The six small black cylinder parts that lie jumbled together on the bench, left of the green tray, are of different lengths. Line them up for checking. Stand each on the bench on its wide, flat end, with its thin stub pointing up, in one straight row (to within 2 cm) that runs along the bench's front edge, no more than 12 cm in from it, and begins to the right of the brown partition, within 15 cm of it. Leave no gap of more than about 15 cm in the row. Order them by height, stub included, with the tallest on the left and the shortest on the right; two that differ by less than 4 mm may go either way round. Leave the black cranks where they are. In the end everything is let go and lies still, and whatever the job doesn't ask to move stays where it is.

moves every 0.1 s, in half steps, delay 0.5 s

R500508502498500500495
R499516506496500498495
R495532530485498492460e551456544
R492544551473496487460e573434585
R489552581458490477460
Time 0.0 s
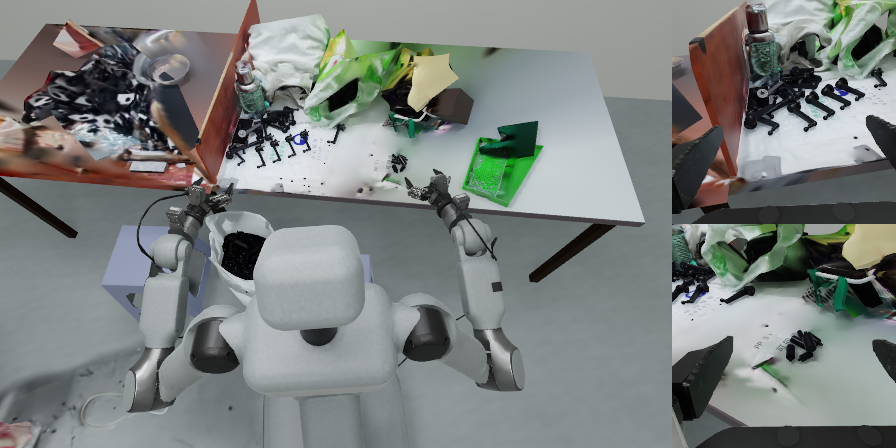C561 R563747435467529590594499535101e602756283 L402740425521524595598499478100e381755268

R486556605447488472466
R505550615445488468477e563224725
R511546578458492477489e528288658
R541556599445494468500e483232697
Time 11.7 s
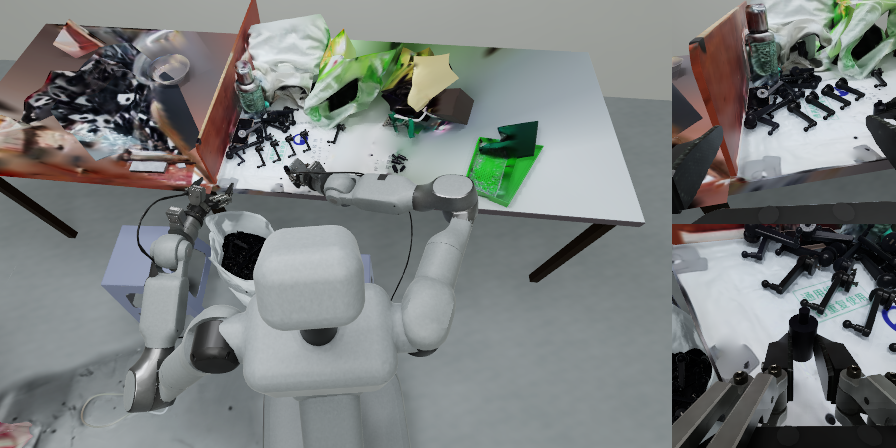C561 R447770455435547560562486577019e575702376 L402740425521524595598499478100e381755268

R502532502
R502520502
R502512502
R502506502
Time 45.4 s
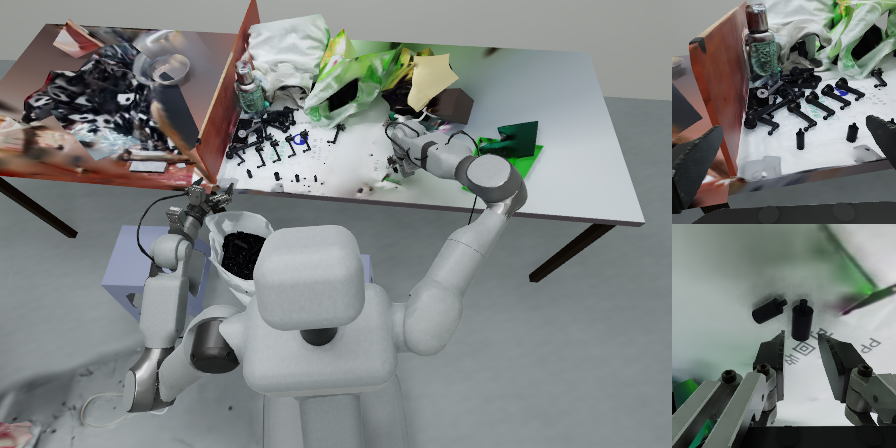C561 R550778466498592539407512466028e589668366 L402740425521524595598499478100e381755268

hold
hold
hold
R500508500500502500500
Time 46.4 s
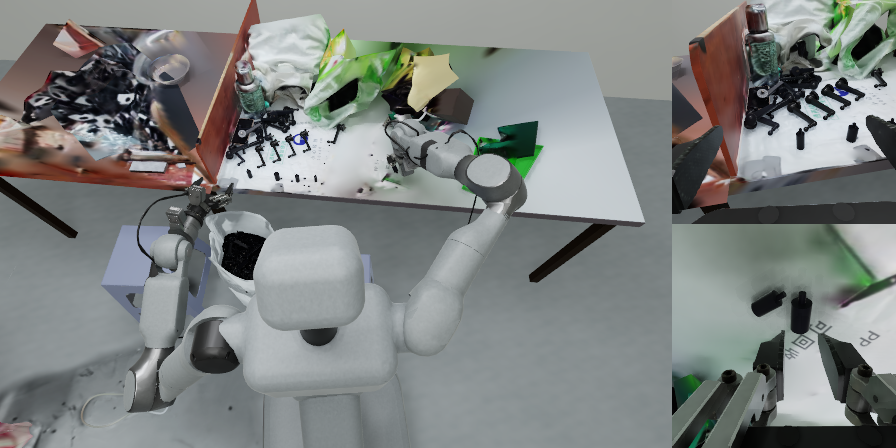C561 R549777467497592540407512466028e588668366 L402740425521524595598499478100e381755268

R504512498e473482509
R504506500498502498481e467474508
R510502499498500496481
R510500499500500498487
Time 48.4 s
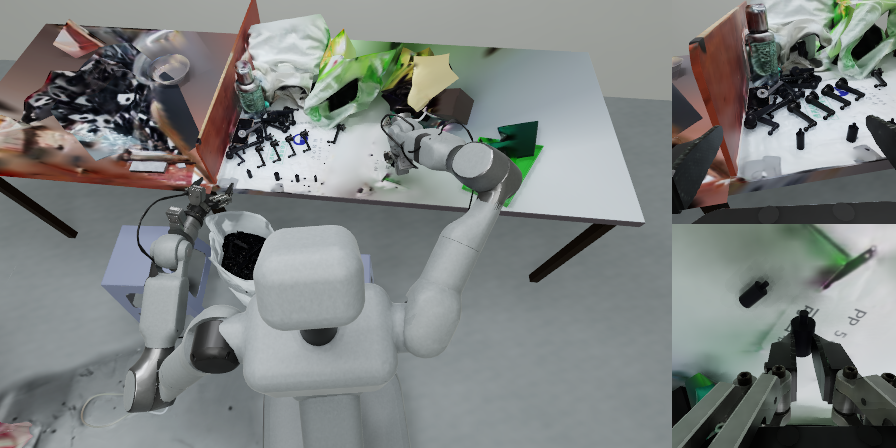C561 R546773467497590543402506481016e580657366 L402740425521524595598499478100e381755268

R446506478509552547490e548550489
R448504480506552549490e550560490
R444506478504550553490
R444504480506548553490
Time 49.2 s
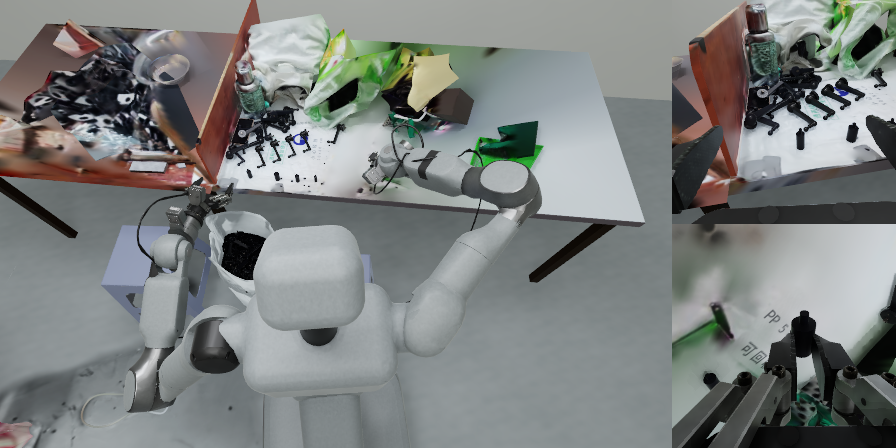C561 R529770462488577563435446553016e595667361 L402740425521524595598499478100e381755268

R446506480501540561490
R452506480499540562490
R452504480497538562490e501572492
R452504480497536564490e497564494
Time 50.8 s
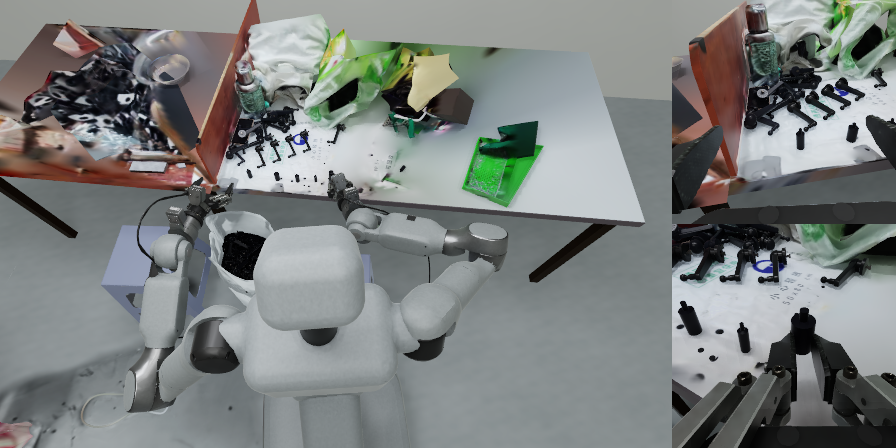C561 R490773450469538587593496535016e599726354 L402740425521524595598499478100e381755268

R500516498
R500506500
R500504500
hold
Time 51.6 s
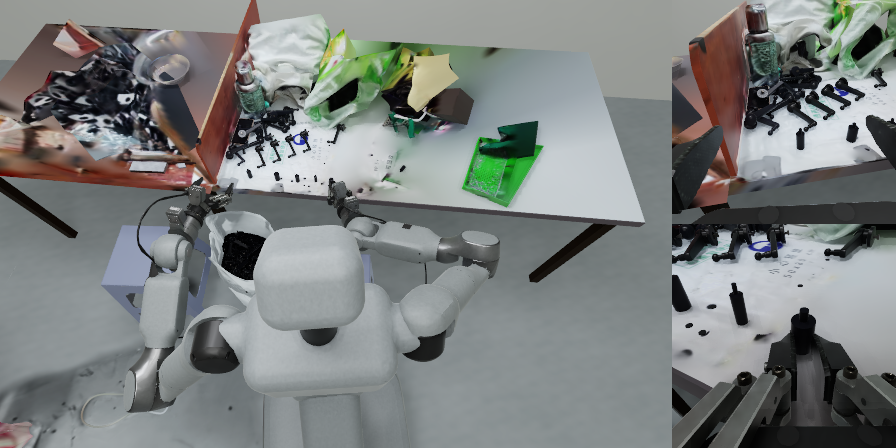C561 R489783450469537587594499534016e596733352 L402740425521524595598499478100e381755268

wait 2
R500502498498500500518
R500502498498500500518
R503490494500500500515
R503476490502500500505
R514454481500500496500
R519434476501498492500
R531422491503494476500
R542428503503490460500
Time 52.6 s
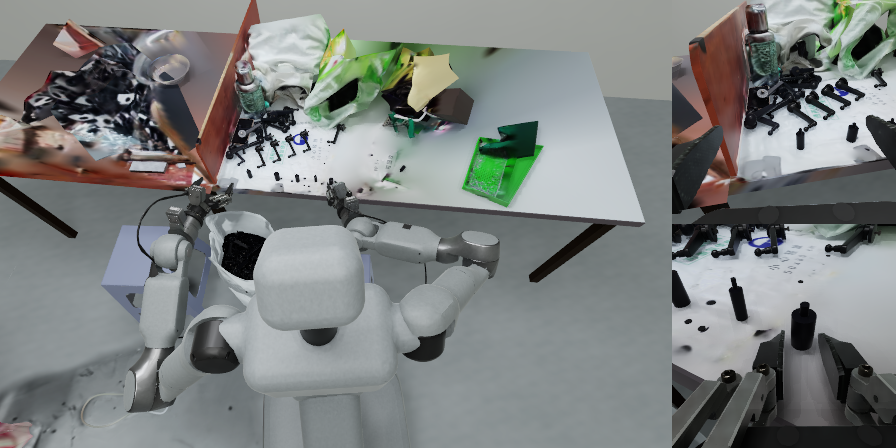C561 R490784450469538587594499534028e596733352 L402740425521524595598499478100e381755268

R556444519504484446500e530438501
R564466523501478438500e526432505
R571478528499478436500
R575480533500476434500
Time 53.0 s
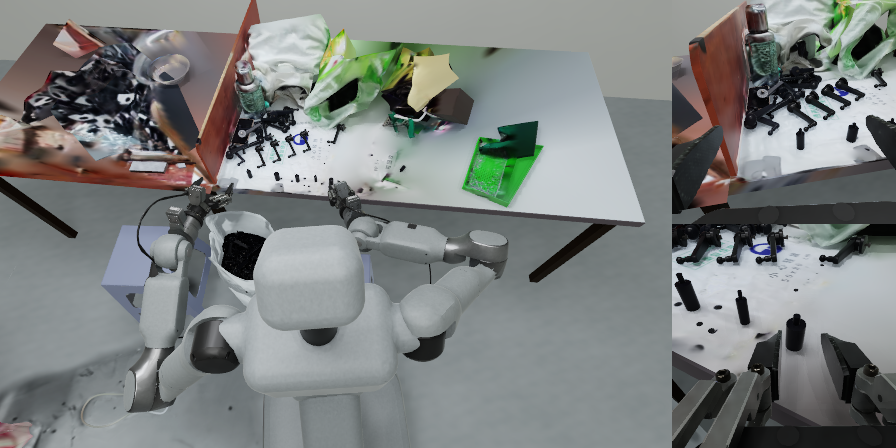C561 R492778446470540587594496534033e600730351 L402740425521524595598499478100e381755268

R575486531497472435500
R577486533495472435500e475294539
R584482536496470433500e454292533
R584480536494466433500
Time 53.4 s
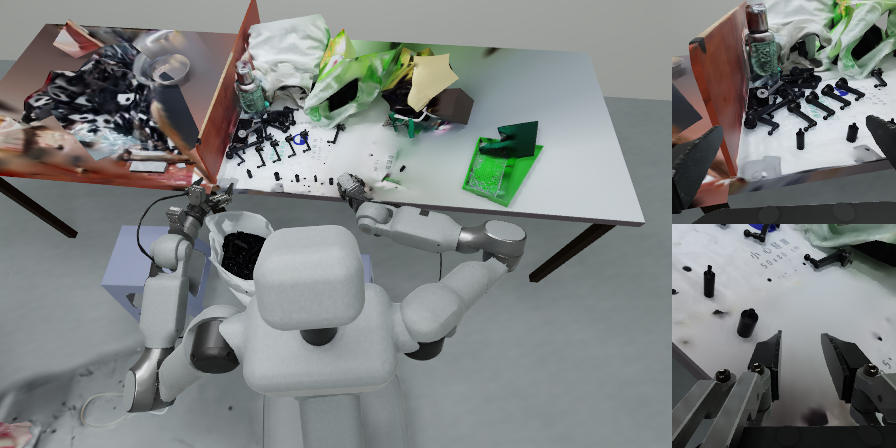C561 R505770448478553582577458548033e605714352 L402740425521524595598499478100e381755268

R588482536491466437495
R583486534487466438495e427376508
R581486533487464440500e411380508
R582482538486462442500
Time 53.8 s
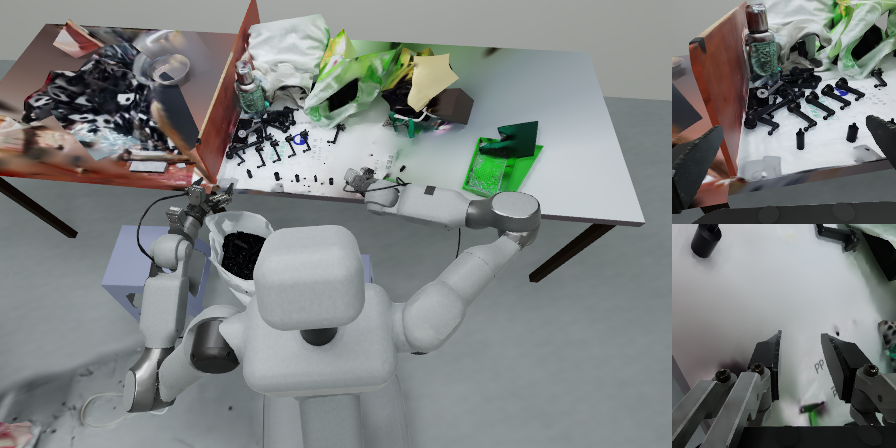C561 R518770452488565575538433564033e604687357 L402740425521524595598499478100e381755268

R585494534482460446500
R581502533480458447500
R581512533478460449500
R577520531477460451500
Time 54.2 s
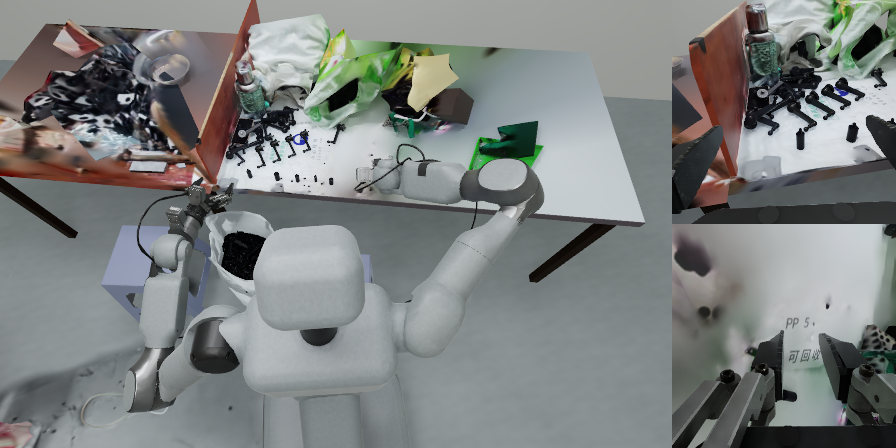C561 R532770456499575566486435574029e591660361 L402740425521524595598499478100e381755268

R562522525482466464500
R546524519485474474500
R527514513492488485500
R509506507498496496500e509514505
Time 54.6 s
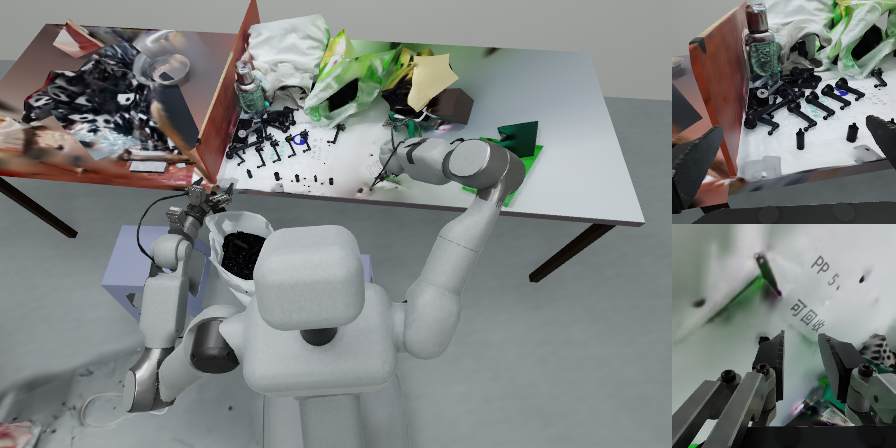C561 R546771461509582557445457572029e576647363 L402740425521524595598499478100e381755268

Re518508500
hold
R496500500
hold
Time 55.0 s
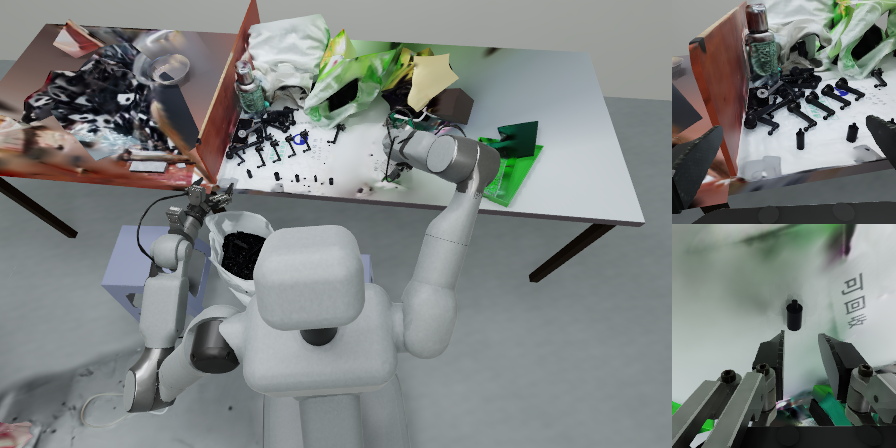C561 R558776466520586548419487557029e565649368 L402740425521524595598499478100e381755268

hold
hold
hold
R500506502
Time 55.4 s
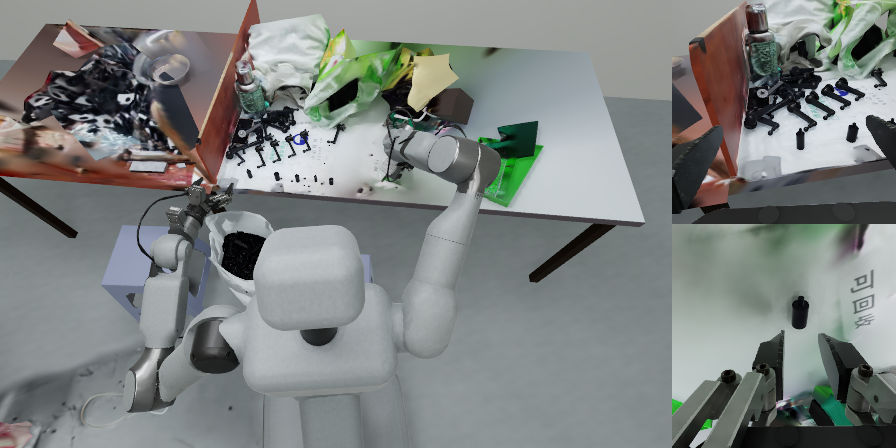C561 R559777466520586547418488557029e566650369 L402740425521524595598499478100e381755268

R500514504
R500526504
R498530504
R496526502
R496522502
R498512504e509516505
R500506502e512512503
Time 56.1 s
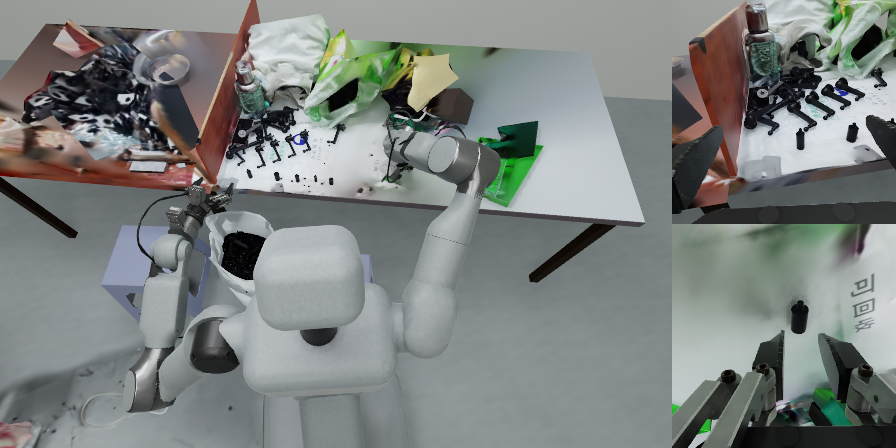C561 R559779467520586548418487557029e566652369 L402740425521524595598499478100e381755268

R500504500500500500479
R500504498498500500479
R500502498498500500487
R500502500500500500495
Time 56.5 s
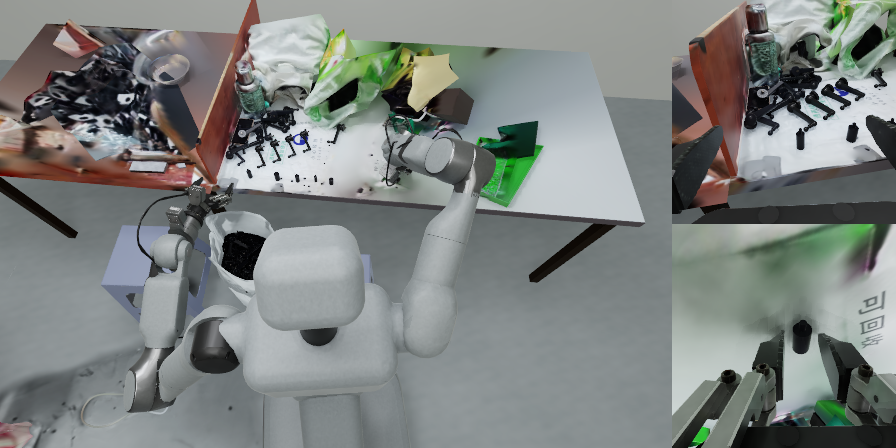C561 R558783467520586548418488556029e566655371 L402740425521524595598499478100e381755268

R500502498500500500495
hold
hold
R500492498
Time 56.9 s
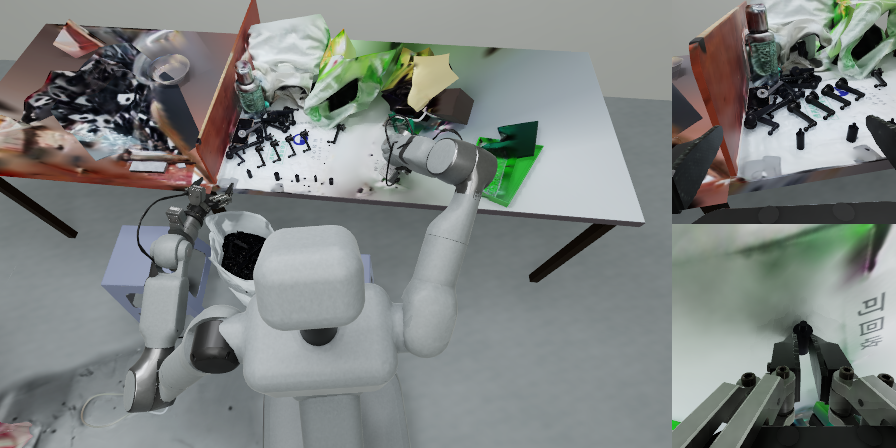C561 R558783467520586548418488556012e567656371 L402740425521524595598499478100e381755268

R502482498
R502458498502504502490
R502440498506508505490
R485440494512520517490
R469450488517530528490
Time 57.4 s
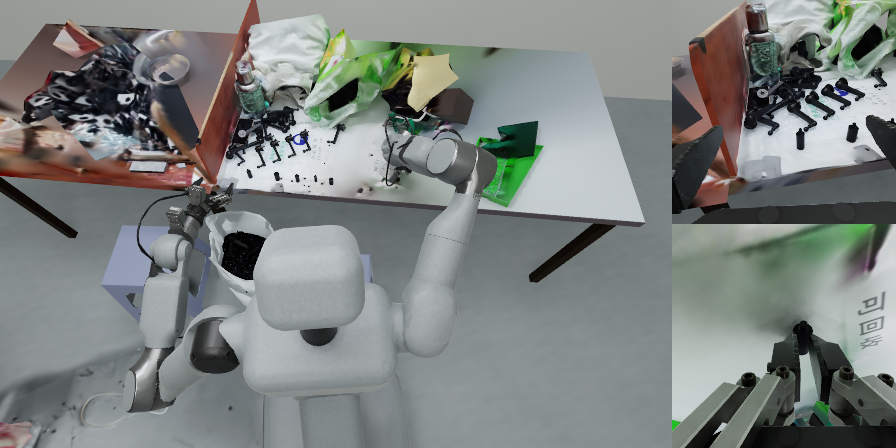C561 R558783468520586548418488556012e567656371 L402740425521524595598499478100e381755268

R452472482522538539490e568504470
R440488481523544547490e577524475
R434502474520544553490
R434502474520544553490
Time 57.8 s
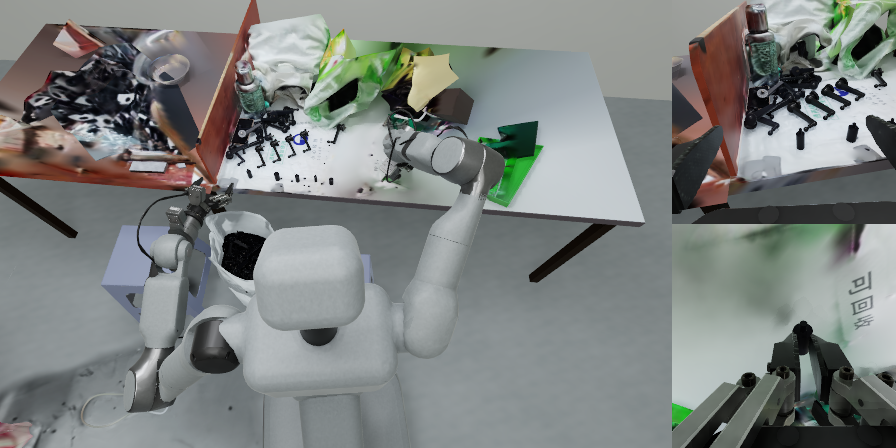C561 R558776466519585548422484560012e570652368 L402740425521524595598499478100e381755268

R436504475516544554490
R434504474514540556490
R436502477514540558490
R436504475512540558490e544568487
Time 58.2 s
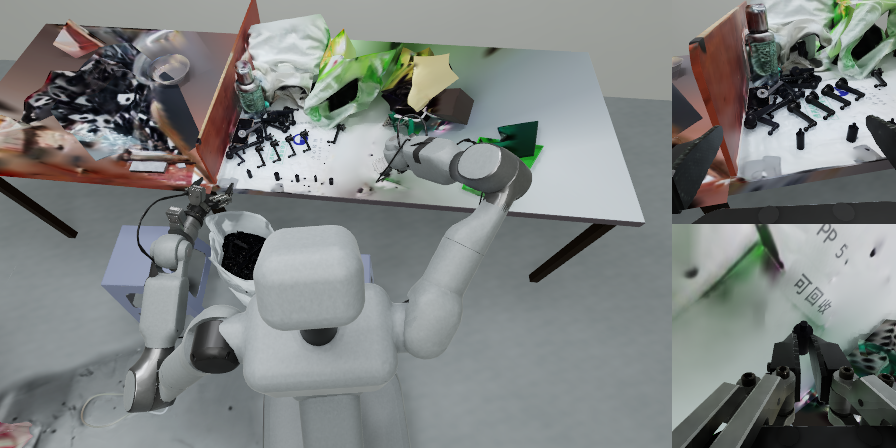C561 R550770464511581558452453574012e583653362 L402740425521524595598499478100e381755268

R436504475509538559490e529560491
R438502477509536559490
R442504475505536561490
R438504475503534563490
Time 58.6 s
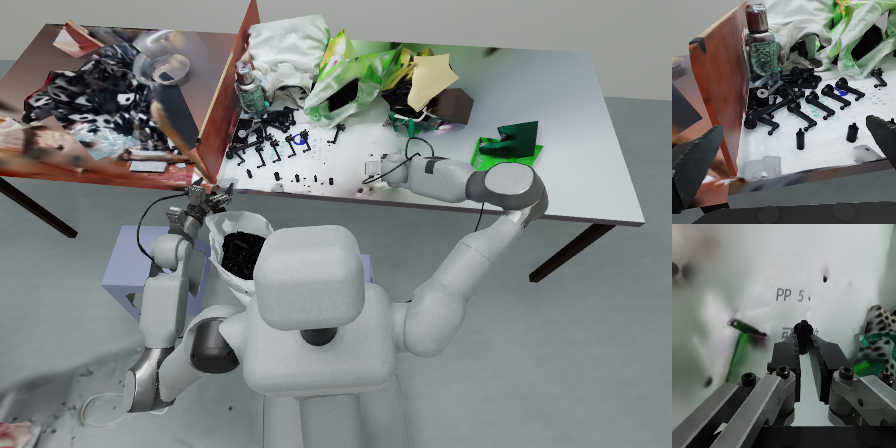C561 R538770459499575567501433575012e597666358 L402740425521524595598499478100e381755268

R440502477503532565490e511558495
R442504475501532564490e506558497
R448508478497528560490
R448512478495524558490
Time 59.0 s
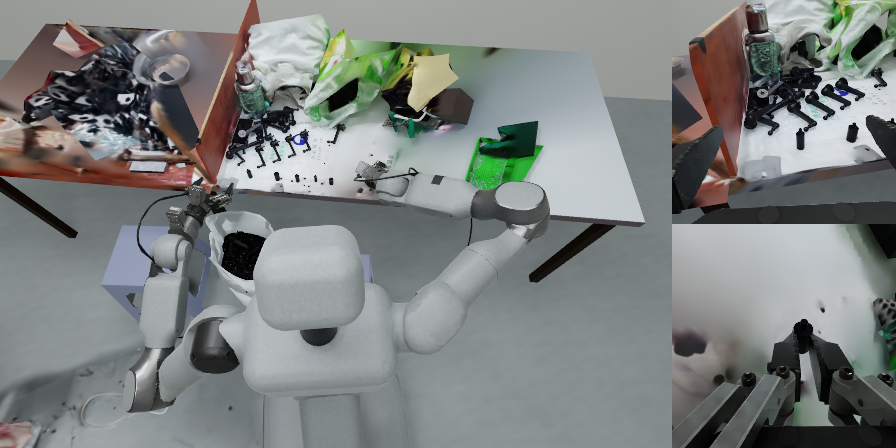C561 R525771455488566574551440562012e605680356 L402740425521524595598499478100e381755268

R465524486497518542490
R475538487497510528490
R489544495499504512490
R498546500
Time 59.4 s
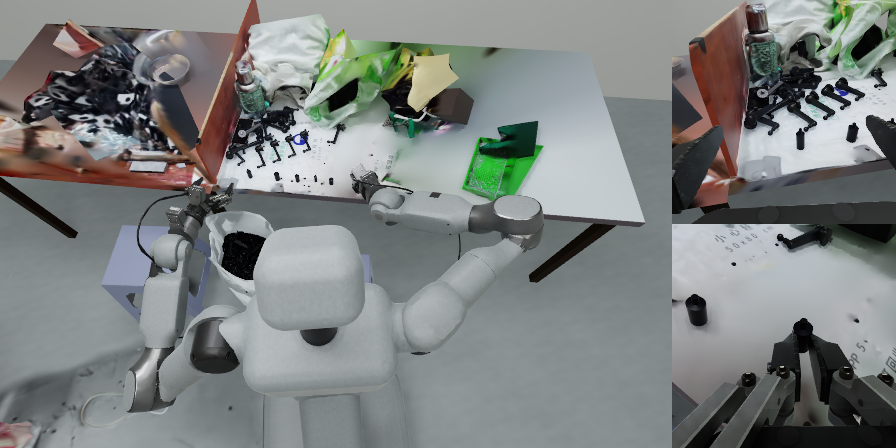C561 R512771451477556580586473544012e607693355 L402740425521524595598499478100e381755268

R502538500e496530500
R504534500e498528496
R502522500
R502512502
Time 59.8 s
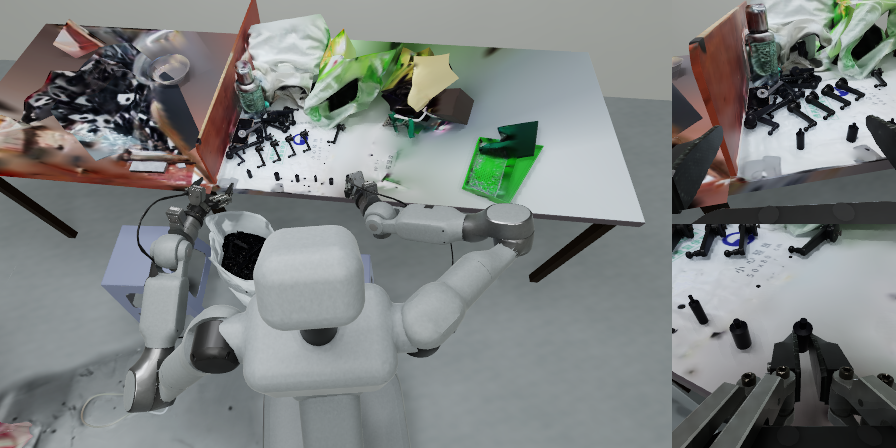C561 R505775448471550582594499534012e606702356 L402740425521524595598499478100e381755268

R500504502
hold
hold
hold
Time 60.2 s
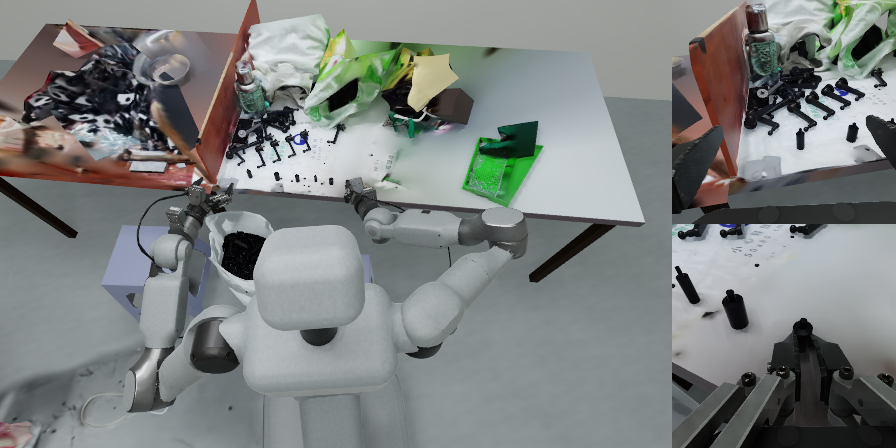C561 R505783448471550581594499534012e605707356 L402740425521524595598499478100e381755268

R500502500500500500518
R500500500500500500518
R503492492500500500514
R506484483
R514466465
R518452450
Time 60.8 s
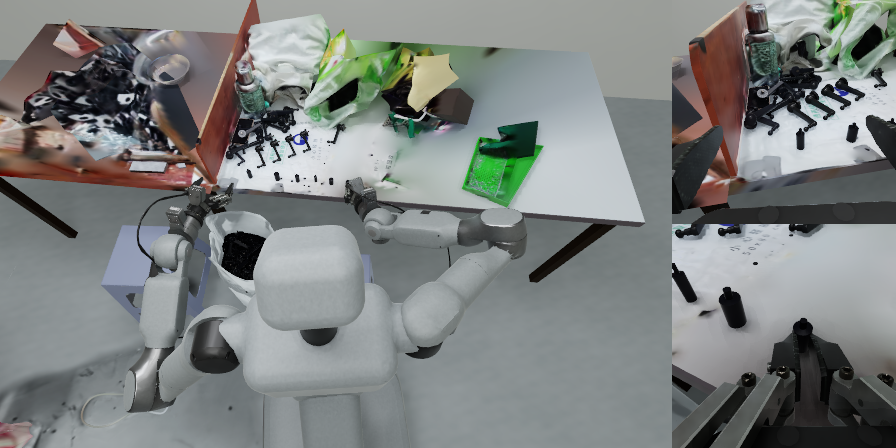C561 R505783448471550582594499534012e605707356 L402740425521524595598499478100e381755268

R517432444500500502508
R512422445500500502508
R507424458502498502522e533486455
R504434468502498502518e526492463
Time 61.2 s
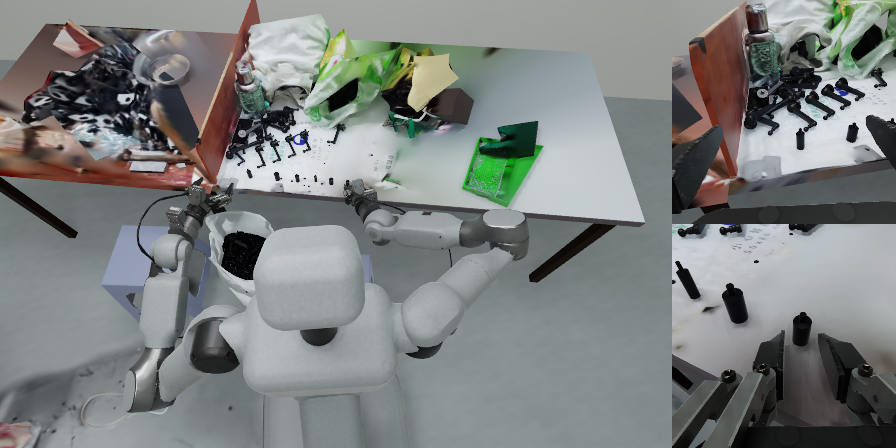C561 R506782446471550581594499534028e606706354 L402740425521524595598499478100e381755268

R504456480502500502518
R501470488502500500510
R502484496502500500506
R500490500
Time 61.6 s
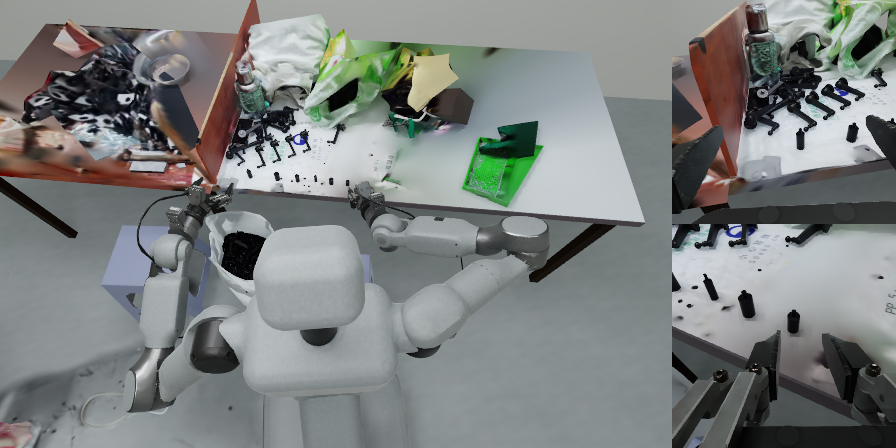C561 R510770435472551581594499533037e613702346 L402740425521524595598499478100e381755268

R500494500
R500494500
R500494500
R502496502
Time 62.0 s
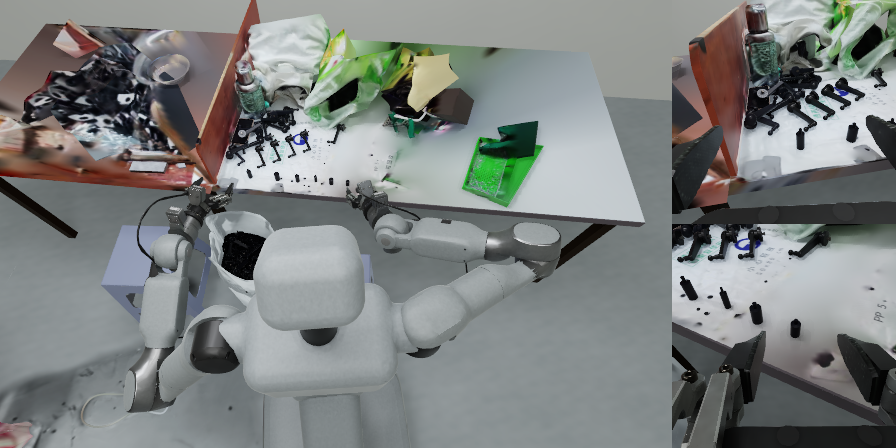C561 R511763431471551581594499534057e617700342 L402740425521524595598499478100e381755268

R500496502
hold
hold
hold
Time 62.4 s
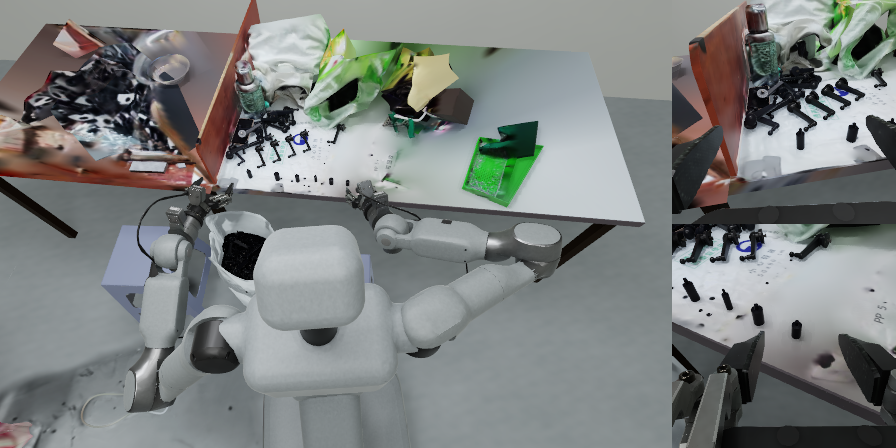C561 R511763431471550581594500534059e617700341 L402740425521524595598499478100e381755268

hold
hold
hold
hold
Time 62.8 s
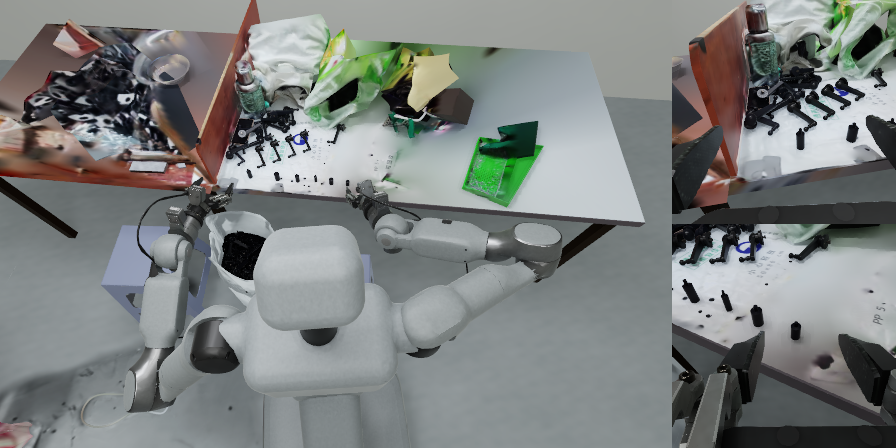C561 R511762431471550582594500534059e617700341 L402740425521524595598499478100e381755268

hold
hold
hold
hold
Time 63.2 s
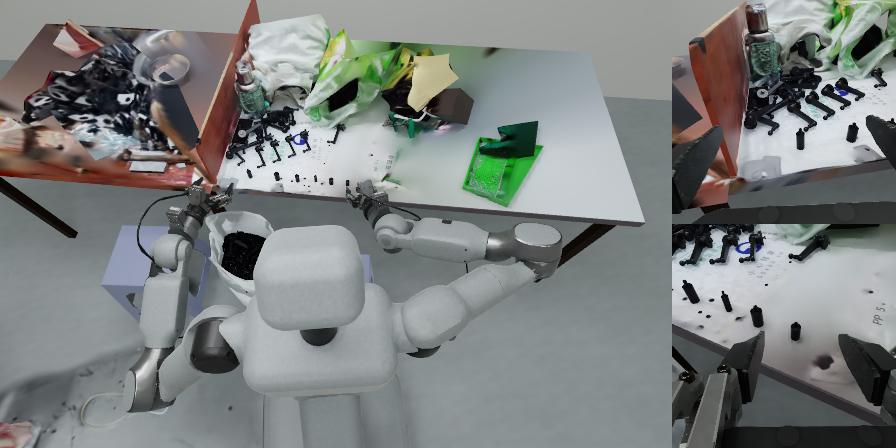C561 R511762431471550582594500534059e617700341 L402740425521524595598499478100e381755268

hold
hold
hold
hold
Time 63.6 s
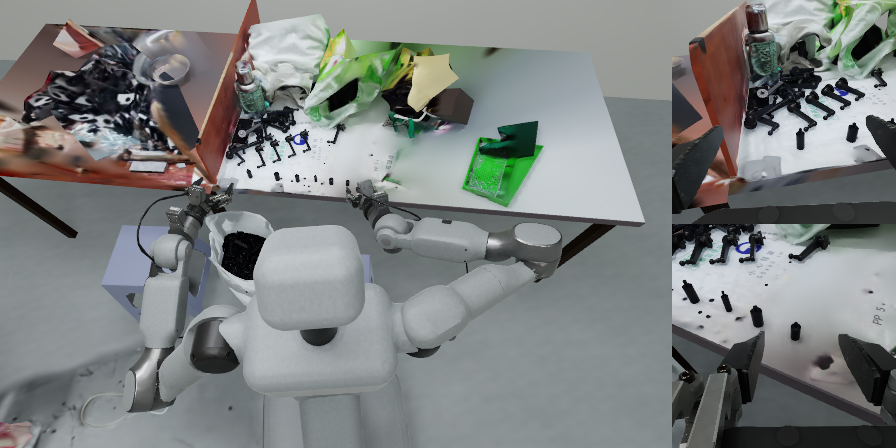C561 R511762431471550582594500534059e617700341 L402740425521524595598499478100e381755268

done
